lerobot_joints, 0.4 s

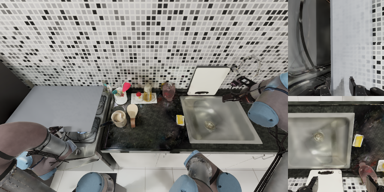R joints 45 -126 111 -95 -71 -41, 373 -397 451, 45 0 -89, 0 100 1, 87. L joints 140 -60 140 -213 -129 125, 343 689 115, 82 0 -57, 57 0 82, 37. Camera -49 71 1006, 63 1 -78, 1 -100 0
{"right_j1.pos": 44.8, "right_j2.pos": -125.9, "right_j3.pos": 111.5, "right_j4.pos": -94.6, "right_j5.pos": -71.4, "right_j6.pos": -41.3, "right_grip.pos": 100, "left_j1.pos": 140.1, "left_j2.pos": -60.3, "left_j3.pos": 140.0, "left_j4.pos": -212.7, "left_j5.pos": -128.5, "left_j6.pos": 124.8, "left_grip.pos": 42}

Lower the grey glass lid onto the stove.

{"right_j1.pos": 44.8, "right_j2.pos": -125.9, "right_j3.pos": 111.5, "right_j4.pos": -94.6, "right_j5.pos": -71.4, "right_j6.pos": -41.3, "right_grip.pos": 100, "left_j1.pos": 140.5, "left_j2.pos": -58.7, "left_j3.pos": 140.0, "left_j4.pos": -214.4, "left_j5.pos": -128.9, "left_j6.pos": 125.2, "left_grip.pos": 41}
